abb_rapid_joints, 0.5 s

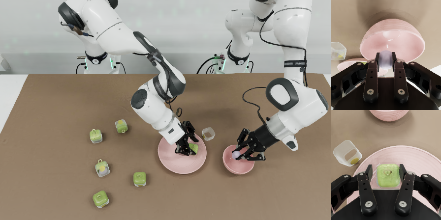R joints 14 39 24 -95 32 154 -66, 614 84 42, 10 61 -78, 95 -30 -11, 54. L joints -5 23 -4 -107 -46 133 -79, 666 243 73, 15 -57 -81, 97 25 0, 26. Camera 1042 -65 880, -59 3 -81, 3 100 2
T_ROB_R: MoveAbsJ [13.9,39.0,23.5,-94.9,31.7,153.9,-65.7], vmax, fine, tool0;
T_ROB_R: g_MoveTo 53.8;
T_ROB_L: MoveAbsJ [-5.4,22.6,-4.1,-106.5,-45.7,132.7,-79.0], vmax, fine, tool0;
T_ROB_L: g_MoveTo 26.1;

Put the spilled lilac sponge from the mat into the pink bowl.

T_ROB_R: g_MoveTo 53.7;
T_ROB_L: MoveAbsJ [-5.2,26.1,-3.8,-104.0,-44.9,133.2,-78.3], vmax, fine, tool0;
T_ROB_L: g_MoveTo 8.5;
